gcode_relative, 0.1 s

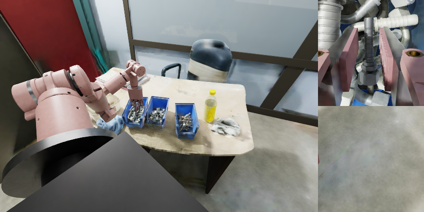R 583 -455 9, 75 0 -67, 2 -100 2, 81. L 427 632 70, 0 1 -100, 64 -76 -1, 18. Base. Head 44 42. Camera 41 39 724, 53 53 -67, 70 -71 -1

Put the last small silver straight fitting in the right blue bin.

T2 G91 G1 X0.1 Y0.7 Z-1.6 A0.0 B0.0 C0.0 S17.9
